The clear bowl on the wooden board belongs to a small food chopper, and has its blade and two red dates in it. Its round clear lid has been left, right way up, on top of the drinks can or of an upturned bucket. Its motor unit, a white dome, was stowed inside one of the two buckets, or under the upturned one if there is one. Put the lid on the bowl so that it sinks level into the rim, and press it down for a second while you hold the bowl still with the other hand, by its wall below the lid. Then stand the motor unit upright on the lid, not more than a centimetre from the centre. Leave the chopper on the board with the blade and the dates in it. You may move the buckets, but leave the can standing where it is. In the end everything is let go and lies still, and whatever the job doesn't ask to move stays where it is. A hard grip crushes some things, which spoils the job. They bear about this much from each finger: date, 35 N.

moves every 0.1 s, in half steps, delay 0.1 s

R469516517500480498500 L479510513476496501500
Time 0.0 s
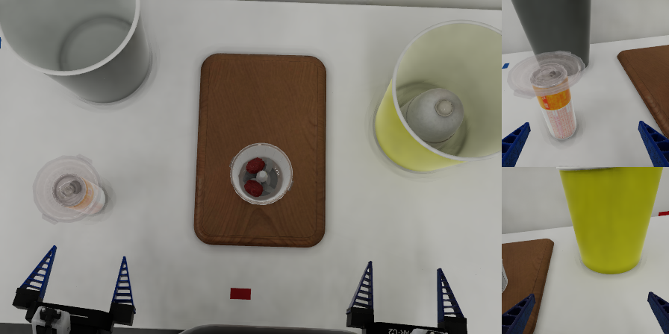C580 R559722254509519598599507490104e550657141 L440723260514524596599505484104e424656147

R435534533502458498500 L459522524454492504500
R418542544504448496500 L447506534450500506500
R414544546504446496500 L446504536450508506500
R412544546502444498500 L448486538458526510500
R414544546502444496500 L452472536464538510500
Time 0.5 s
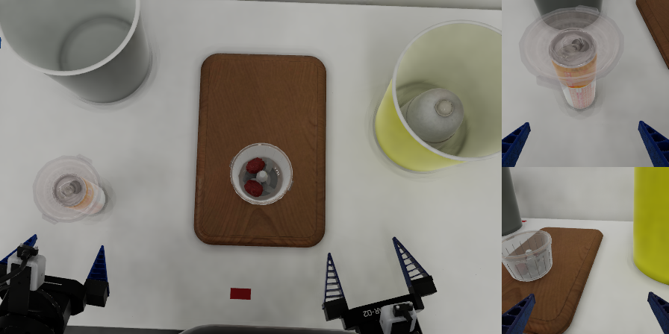C580 R542731263472517594596505528104e570667151 L430729265514562577598501481104e413654153

R414542546504444496500 L464446536470544511500
R414542548504444496500 L478424537476546511500
R426536545504450496500 L502438550486542509500
R438530541502456496500 L515466561494536506500
R465518522502476496500 L510486540498520502500
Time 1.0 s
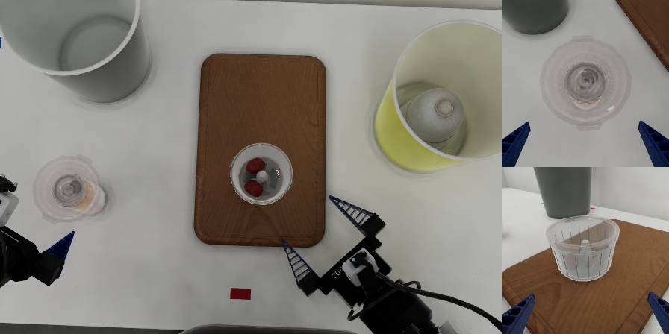C580 R521741275432517572573501568104e592679179 L426717275534578552584499446104e377631185

R488504507502492498500 L499494516
R496502496
hold
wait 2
R485500521 L504514496
R470502541 L508526494
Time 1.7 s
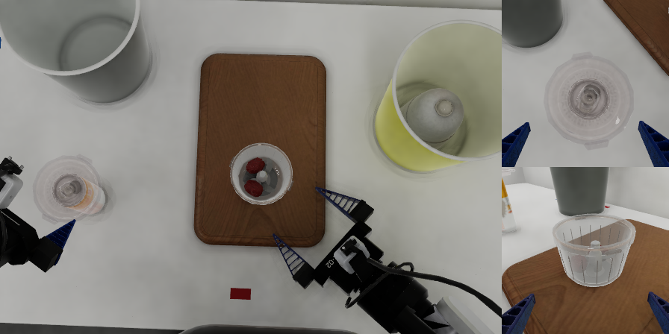C580 R518743277428517567568500573104e594681188 L426716278536579550581500441104e374627193

R456504550 L508530496
R454510548 L506528500
R458510542 L504524504
R462510536 L506518508
R469510527 L509510512
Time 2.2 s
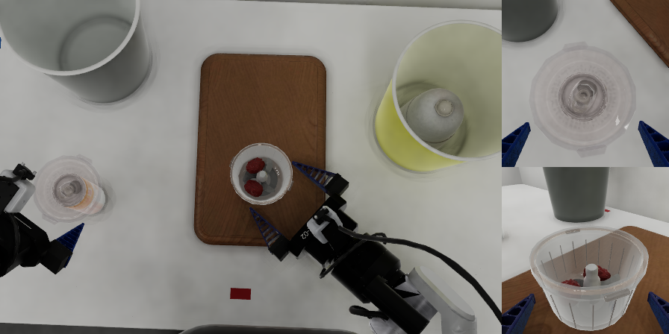C580 R508744288428517567568500573104e588686197 L428722278536579550581500441104e374632195

R475508521 L509504512
R488504511 L504500508
R496502504
R500502500500500500494 L500500500500500500494
R500502500500500500494 L500500500500500500494
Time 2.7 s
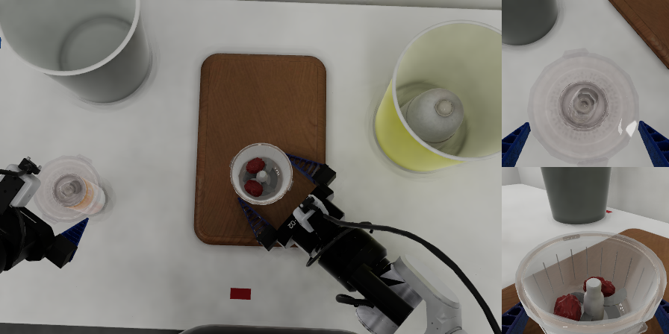C580 R504745292428517567568500573103e585689200 L429723280536579550581500441103e374635196

R498500500500500500488 L500500500500500500488
R498500500500500500488 L500500500500500500488
R498500500500500500488 L500500500500500500488
R500500500500500500488 L500500500500500500494
R500500500500500500494 L500500500500500500494
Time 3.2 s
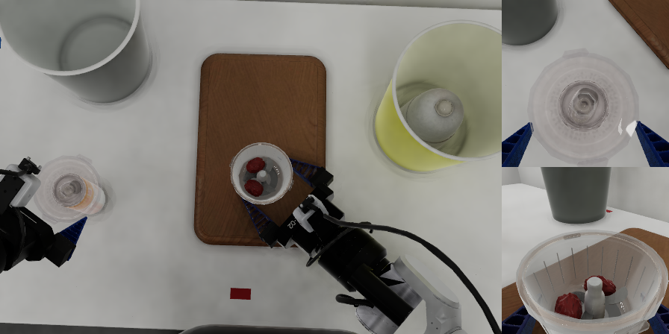C580 R504745292428517567568500573091e585689200 L429723280536579550581500441098e374634196

R500500500500500500494 L500500500500500500494
R500500500500500500494 L500500500500500500504
R500500500500500500504
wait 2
L508480502
L516460503
L553462512502504500500
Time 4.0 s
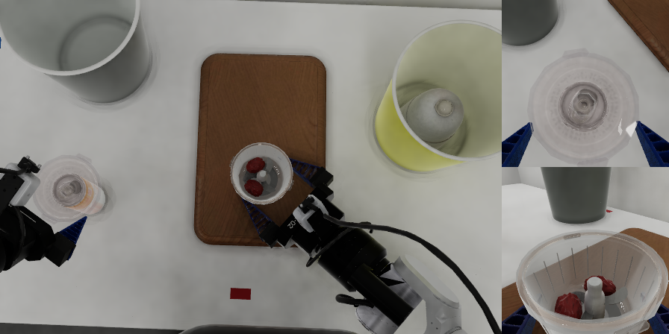C580 R504745292428517567568500573091e585689200 L430720280536579550581500442098e374635197

L581476516500508500500
L611494519502514498500
L623506521502518498500
L633512512500516498500
L631512512502514498500
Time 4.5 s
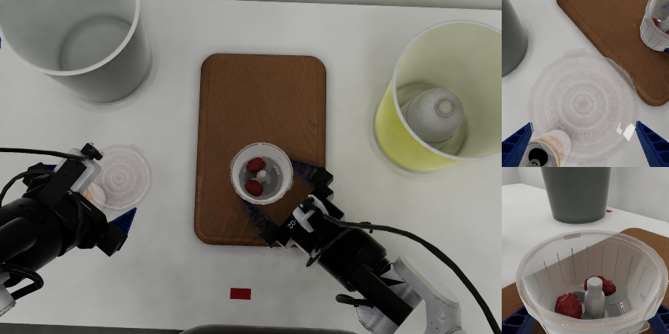C580 R504745292428517567568500573091e585689200 L452719284539580546576500435098e377650211

L632512506502514498500
L626512504500512498500
L626514502500510498500
L624516503500508500500
L614520503500506500500
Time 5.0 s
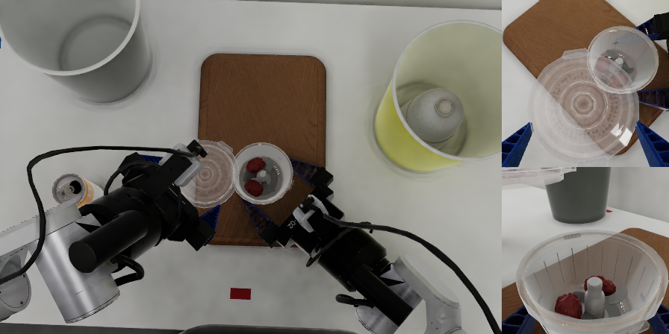C580 R504745292428517567568500573091e585689200 L487723285544579543569500428098e398678229

L602522507500506498500
L574530509
L553532514
L526520509
L510504502
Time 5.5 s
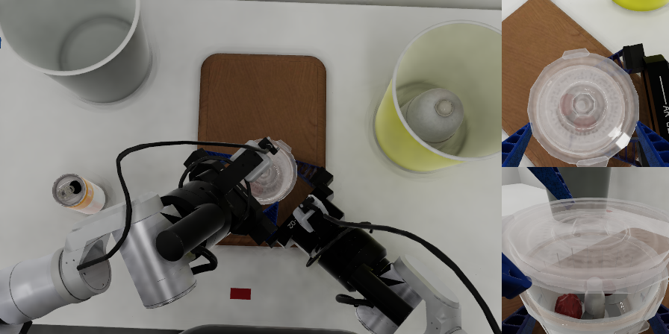C580 R504745292428517567568500573091e585689200 L504729288546579541568499426098e414686236

hold
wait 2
L496504502
L492512502
L488518503
L488520503
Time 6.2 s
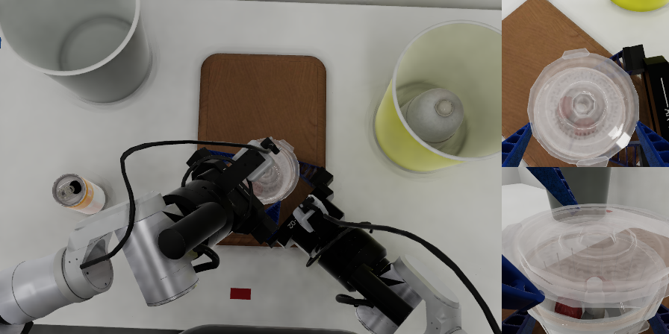C580 R504745292428517567568500573091e585689200 L504731288546578541567499426098e414686235

L492518500
L494518500
L496516498
L496514500
L498510498
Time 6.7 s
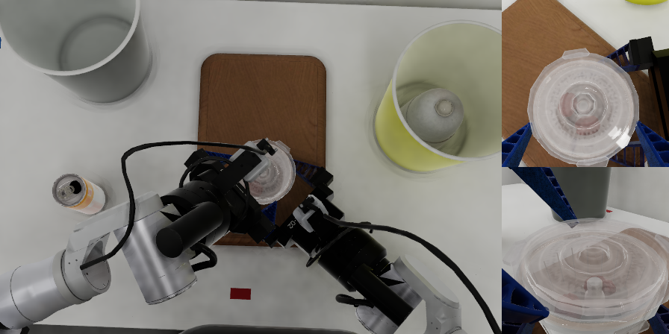C580 R504745292428517567568500573091e585689200 L503734288546578542567500426098e414687234

L498506498
L498504498
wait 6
L498502498
L498502498
hold
hold
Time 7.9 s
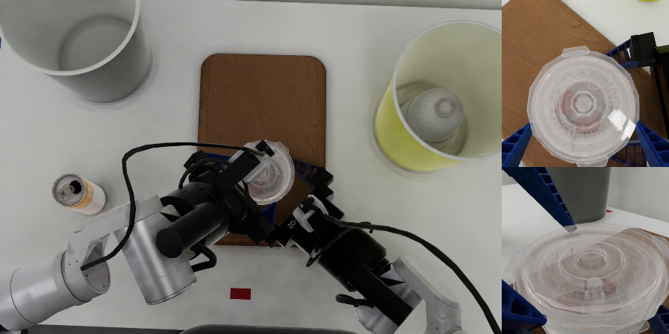C580 R504745292428517567568500573091e585689200 L502735288546579541568499426098e413687233

hold
hold
L500500500500502500514
L500500500500502500507
L500500500500500500505
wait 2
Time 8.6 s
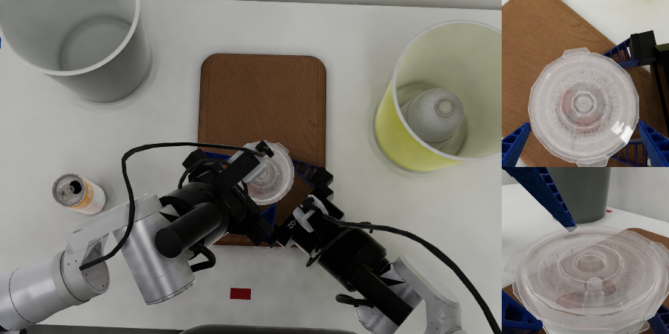C580 R504745292428517567568500573091e585689200 L502735288546579541567500426103e413687233

hold
L500484500
L500470500
L508472510502500500494
L515486515502500500494
L519498517500500498488
L517506517500500500488
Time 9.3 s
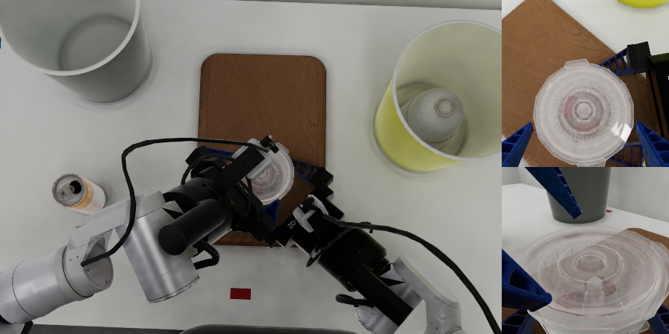C580 R504745292428517567568500573091e585689200 L504731289546579541567500426096e415686236

L511512514500500500488
L506516506500500500488
L500516500500500500488
L500514496500500500488
L498516496498500502488
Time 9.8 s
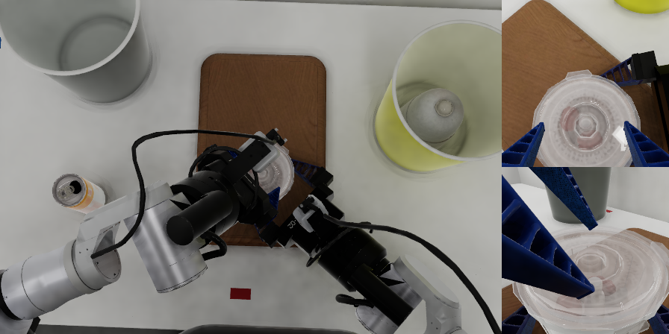C580 R504745292428517567568500573091e585689200 L506734292546578542567500426074e417687236

L500510500500500500488
L500512500500500500488
L498514498500500502489
L496514496498500502494
L494512494
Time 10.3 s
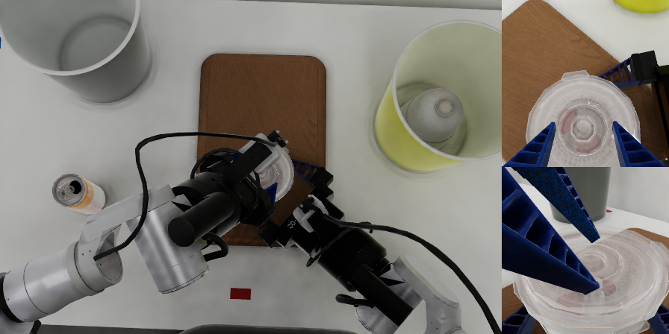C580 R504745292428517567568500573091e585689200 L507735292547578542567500426055e417687236

L492512494
L492512494
L492512494
L492512494
L492512494
L492512494
L492512494
L492512494
L492512494
L492512494
L492512494
R500500500500500500514 L488484491500500500500
R500500500500500500514 L481456487502500496500
R525494477500500500510 L461446470515504481540
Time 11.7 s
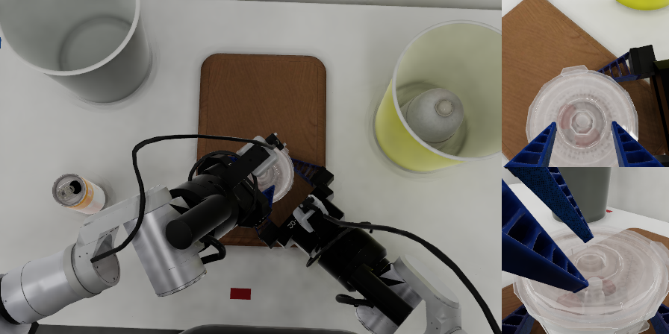C580 R504745292428517567568500573102e588686199 L505732290547577542567500425054e411685229

R552486452 L442452449527506471540
R574470443483504481500 L417482424525504471537
R576450445468506465500 L414492420525504469518
R559404475466506465500 L413508424521502475507
R548386504465508468500 L417512428517500477500
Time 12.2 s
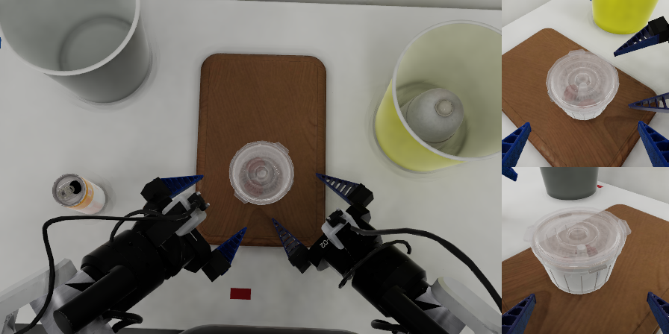C580 R520739282435540565571500571103e602673196 L489724276566552554563500423103e391675204

R536370536471510471500 L429514439513500483500
R530374549473510473500 L438514451509500488500
R533374557477514477500 L465508476506498494500
R539372564481520477500 L484508493
R553378562479528481494
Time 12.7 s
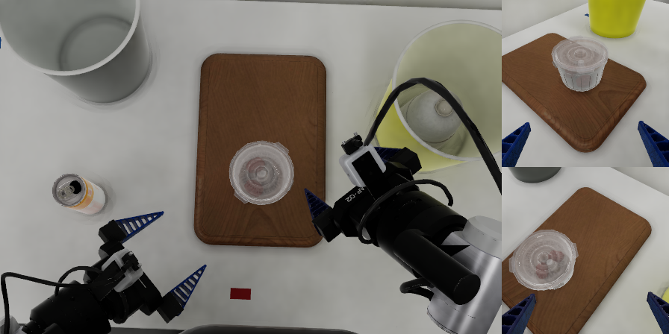C580 R532711290457572555580502560103e617646221 L476726265572538558563500423103e385661185

R563380561479534483494
R589408560479542485494
R599430558479546489500
R614464553478552491500
R617480555478552493500
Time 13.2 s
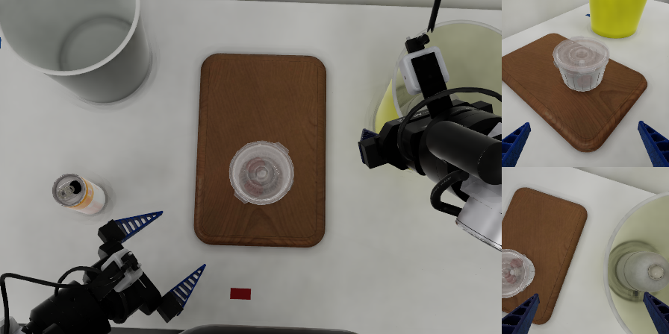C580 R553689303486588546596500528096e613632237 L476726265572538559563500423103e385661185

R608502551476552497500
R602514552478552499500
R576526551478548503500
R554532552480546503500
R525520531488526503500
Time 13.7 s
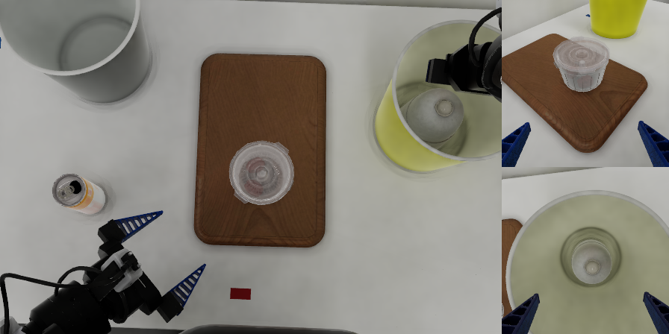C580 R578693318506596528598500480096e608633245 L476726265572537559563500423103e385661185

R508506508496508500500e494492508
Re504488498
hold
hold
hold
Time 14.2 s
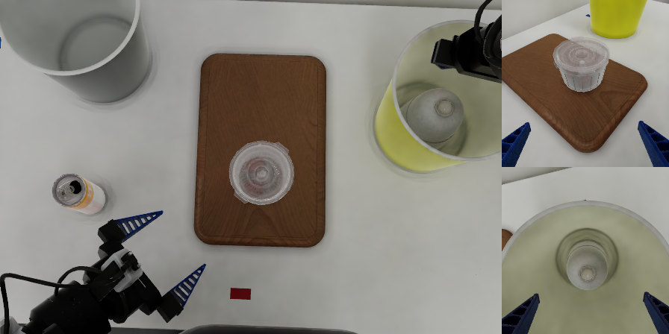C580 R579693319507596525597500476096e605633249 L476726265572537559563500423103e385661185

R498532494
R493564488
R495596482
R493604484
R495608486
R498606492
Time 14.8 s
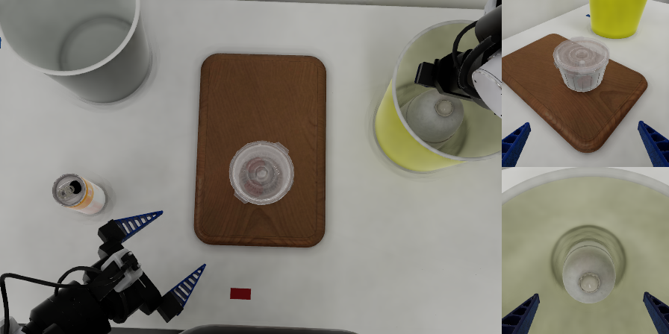C580 R578712317507596527597500476096e605640247 L476726265572537559563500423103e385661185

R502592494
R502578494
R502558496
R502546494
R502524498500500500465
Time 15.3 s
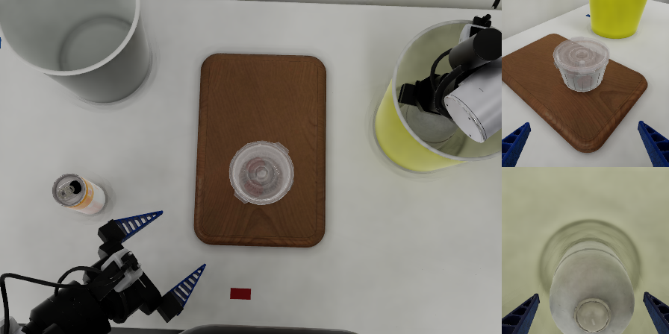C580 R578730316506596526597500476096e603649246 L476726265572537559563500423103e385661185

R500510496500500500465
R500502498500500500477
R502502498500500500481
R502504498500500500481
R502504498500500500481
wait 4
R500476498
R500450498
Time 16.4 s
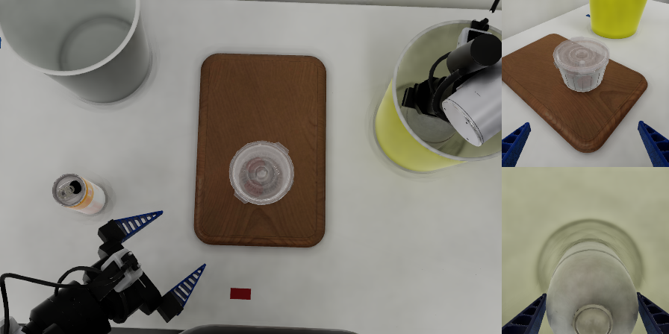C580 R578732316506596526597500476081e603649246 L476726265572537559563500423103e385661185

R500412504
R497384514
R497368514504492500490
R495360512502484500490
R490356510504478500490
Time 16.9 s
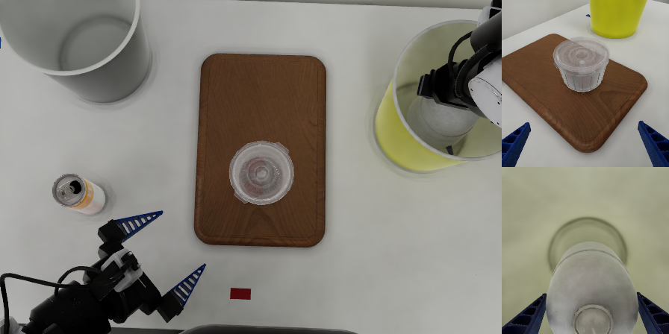C580 R578706315505597524598499481081e606638246 L476726265572537559563500423103e385661185

R484356509504474500490
R468362501504472500490
R454366496504472502490
R423398481504472502490
R399426472504474500490
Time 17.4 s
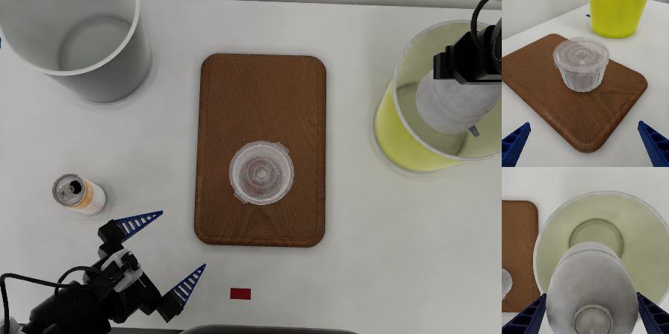C580 R570677313499597525600500503081e604626250 L476726265572537559563500423103e385661185

R376466461502474500490e469466529
R376486461504476500490e467468529
R380516459502478498490
R380532461502478500490
R388556465502480500490
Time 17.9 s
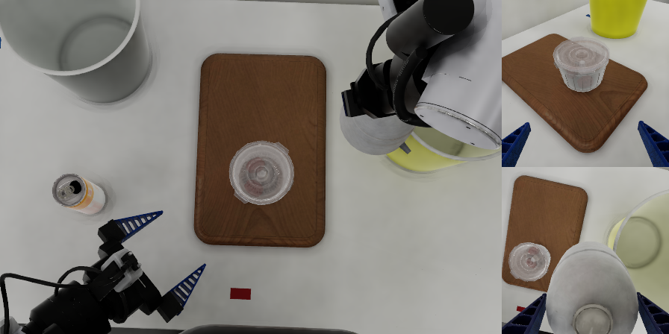C580 R540674303494597525597500522081e595622258 L476726265572537559563500423103e385661185

R397568469502480500490e451510534
R403582468500480500490e451514530
R411584472502482498490
R421584471502482500490
R429582473500484500490
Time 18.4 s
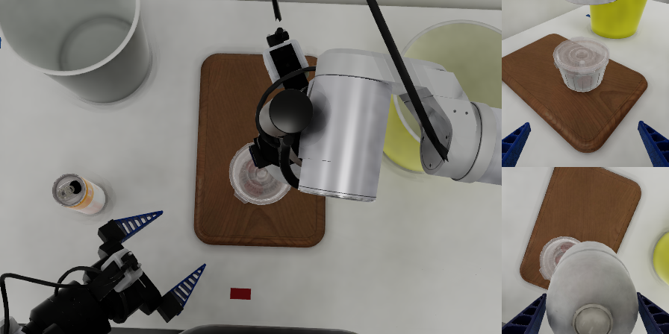C580 R515694295490596525593500538081e582629266 L476726265572537559563500423103e385661185

R447570480500486500490
R459556486500488500490
R484528497500494500490
R492506500
R498496504
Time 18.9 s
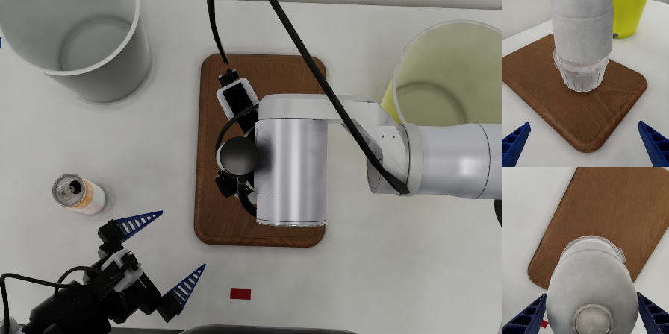C580 R505708291488597523588500547081e575637269 L476726265572537559563500423103e385661185

R498496504
R498496504
R498496504
R498496502
R498496502
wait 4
R500506500
R500512500
R502518500
R502522498
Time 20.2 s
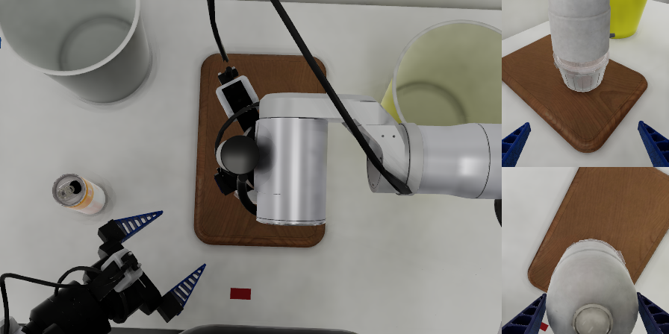C580 R504708292487596524589500547081e575638269 L476726265572537559563500423103e385661185

R502518498
R500516496
R500510498
R500506496
R500504496
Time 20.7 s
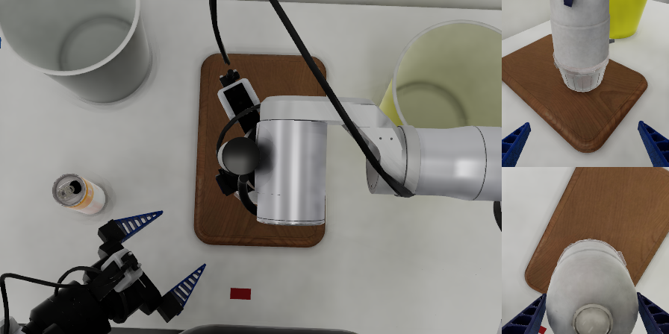C580 R505711292487596524589500546081e575639269 L476726265572537559563500423103e385661185

R500504496
R500504496
R500504496
R500504498
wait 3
R500502500500500500524
R500502500500500500524
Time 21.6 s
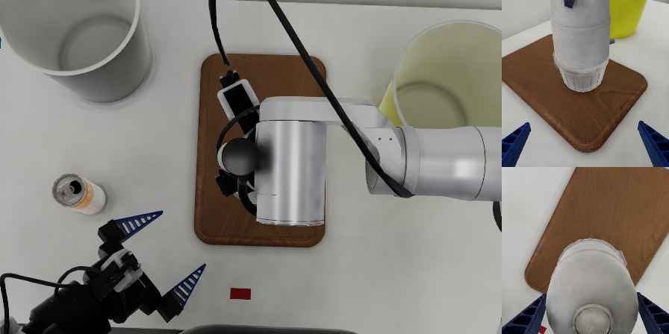C580 R504711292487596524589500547085e575639269 L476726265572537559563500423103e385661185

R502502498500500498519
hold
hold
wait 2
R504482496
R506464490
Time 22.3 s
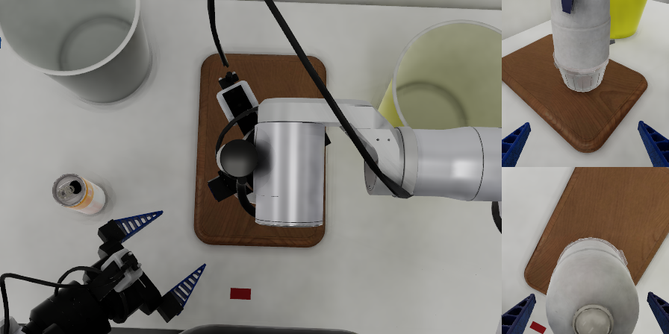C580 R505711291488596523589500547103e575639269 L476726265572537559563500423103e385661185

R509450486
R513446483
R517446483
R519446483
R517452483
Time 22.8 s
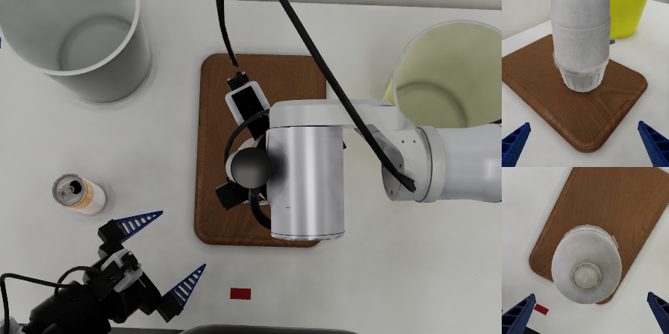C580 R508700287488597523589500546103e578633268 L476726265572537559563500423103e385661185

R515456485
R510474492e514474493
R502490500e508482498
hold
hold
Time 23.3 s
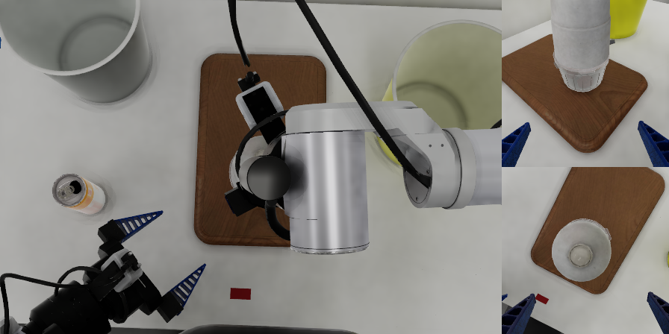C580 R511693285488596524588499547103e581627267 L476726265572537559563500423103e385661185

hold
hold
hold
hold
hold
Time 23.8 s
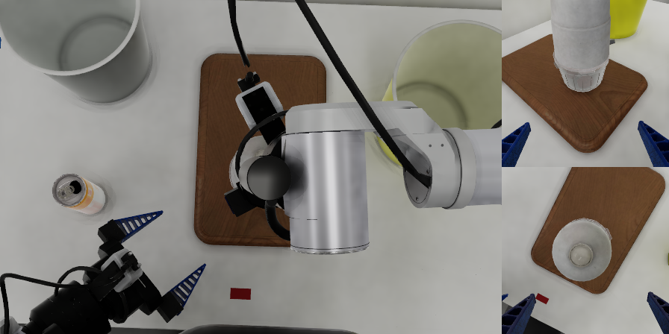C580 R511693285488596524588500547103e581627267 L476726265572537559563500423103e385661185

hold
hold
hold
hold
hold
